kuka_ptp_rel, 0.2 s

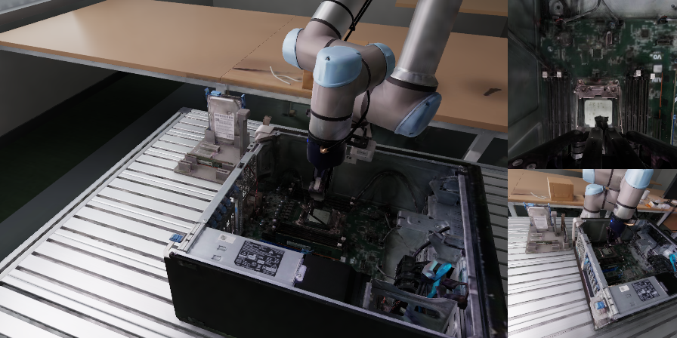R joints 66 -103 143 -131 -90 67, 336 -2 74, 0 0 -100, 100 0 0, 2. Camera 960 83 604, -76 -28 -59, -35 94 1

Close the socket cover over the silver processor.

PTP_REL {A1 -0.40, A2 1.01, A3 0.52, A4 -1.52, A5 0.01, A6 -0.41}
GRIP(1.7)
